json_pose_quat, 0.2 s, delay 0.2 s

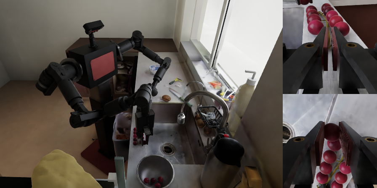R 577 -278 41, 0 0 -100, -61 -79 0, 20. L 467 -173 17, 36 -89 -28, -93 -38 0, 4. Camera 929 -826 824, -46 68 -57, 83 56 0
{"right": {"position": [0.577, -0.278, 0.041], "rotation": [0.000, -0.946, 0.323, 0.000], "gripper": 0.020}, "left": {"position": [0.467, -0.173, 0.017], "rotation": [0.337, 0.664, -0.445, 0.498], "gripper": 0.004}}

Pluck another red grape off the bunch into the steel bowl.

{"right": {"position": [0.645, -0.310, 0.082], "rotation": [0.033, -0.907, 0.416, -0.057]}, "left": {"rotation": [0.337, 0.664, -0.445, 0.497], "gripper": 0.000}}
